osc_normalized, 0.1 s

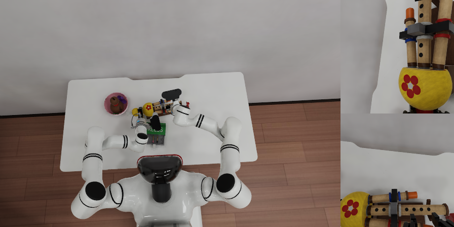R 451 -68 143, 44 8 -90, 20 -98 1, 31. L 445 121 89, 70 8 -71, -70 -11 -71, 30. Camera 42 -31 1300, 30 -2 -95, -6 -100 0

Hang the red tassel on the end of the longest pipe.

[0.010, -0.048, -0.001, -0.005, 0.003, -0.014, -0.01, 0.000, 0.000, 0.000, 0.000, 0.000, 0.000, 1.00]
